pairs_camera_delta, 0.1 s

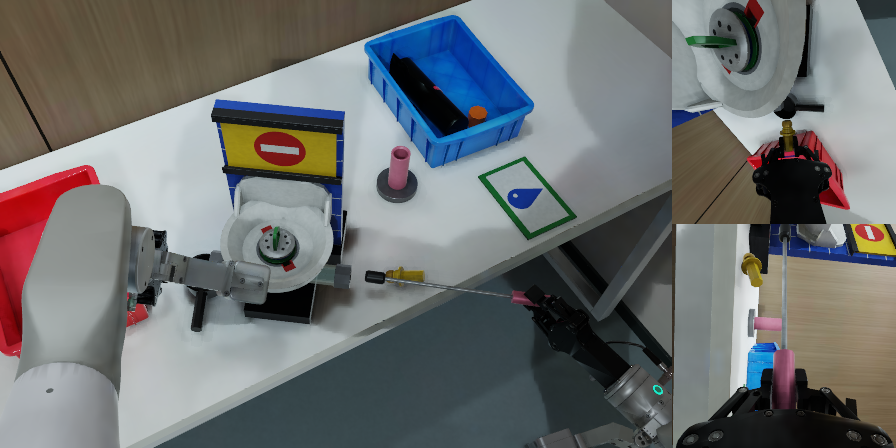R 254 98 874, -65 -67 36, -1 -47 -88, 17. L -221 57 860, -4 11 99, -12 99 -12, 16. Camera 830, 0 -56 -83

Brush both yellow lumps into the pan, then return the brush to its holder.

R: position x=+0 y=-2 z=-1 rotation rx=+0.3 ry=-0.1 rz=+0.2 grip=-17 | L: position x=+0 y=+0 z=+0 grip=-16
